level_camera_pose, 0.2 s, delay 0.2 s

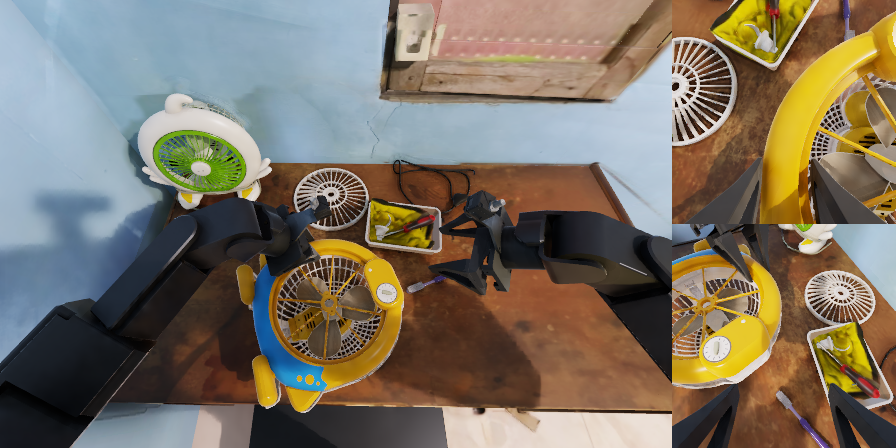R 161 424 203, -70 65 29, 38 0 92, 69. L -52 493 238, 52 83 20, 34 1 -94, 36. Base. Camera 622, -1 86 51, 100 1 0
R540606301430565529538500592069 L487623309552583520534501406036 B500500500

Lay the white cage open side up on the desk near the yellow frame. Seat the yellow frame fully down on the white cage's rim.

R540606301430565529538500593070 L487625310552583521535502406000
